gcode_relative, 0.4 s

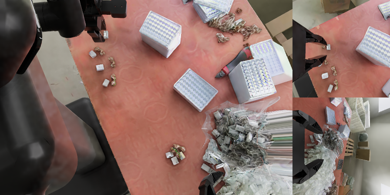R 367 -339 188, 79 21 -57, 25 -97 0, 94. L 234 307 44, 12 -1 -99, -48 -88 -5, 40. Camera 167 -207 952, 12 24 -96, 90 -44 0

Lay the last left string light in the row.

T2 G91 G1 X11.9 Y5.4 Z-22.9 A0.0 B5.9 C3.9 S40.3
